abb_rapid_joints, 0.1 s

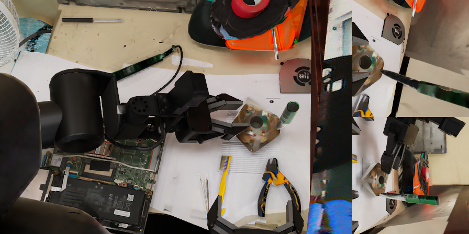R joints 61 -21 6 -115 -9 -27 -9, 199 -231 114, 95 13 -27, 13 -99 -2, 107. L joints -28 20 -73 -94 29 22 1, 343 -181 77, 34 -81 -48, -92 -39 1, 39. Camera 40 -192 879, 33 14 -93, 21 -98 -8
T_ROB_R: MoveAbsJ [60.6,-21.3,6.4,-114.6,-9.4,-27.0,-8.9], vmax, fine, tool0;
T_ROB_R: g_MoveTo 106.6;
T_ROB_L: MoveAbsJ [-28.3,19.9,-72.7,-94.0,29.4,22.3,0.7], vmax, fine, tool0;
T_ROB_L: g_MoveTo 38.9;

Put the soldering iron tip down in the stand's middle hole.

T_ROB_L: MoveAbsJ [-31.9,21.7,-69.8,-101.2,35.1,38.3,4.4], vmax, fine, tool0;
T_ROB_L: g_MoveTo 40.1;
